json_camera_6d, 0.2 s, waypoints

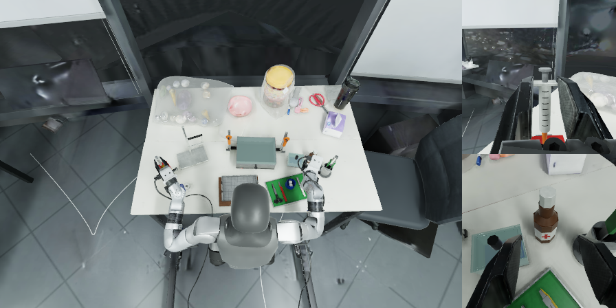R 389 38 1168, 36 -49 79, 91 36 -20, 51. L -318 27 1072, -56 -80 21, 82 -50 29, 21. Camera 1160, -1 -48 -88
{"right": {"position": [0.389, 0.038, 1.168], "rotation": [0.188, -0.797, -0.574, 0.913, 0.357, -0.196], "gripper": 0.051}, "left": {"position": [-0.318, 0.027, 1.072], "rotation": [0.126, -0.330, -0.936, 0.818, -0.499, 0.286], "gripper": 0.021}}

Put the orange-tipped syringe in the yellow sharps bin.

{"right": {"position": [0.389, 0.038, 1.169], "rotation": [0.190, -0.797, -0.573, 0.914, 0.356, -0.193], "gripper": 0.051}, "left": {"position": [-0.314, 0.028, 1.074], "rotation": [0.161, -0.283, -0.946, 0.823, -0.490, 0.287], "gripper": 0.000}}
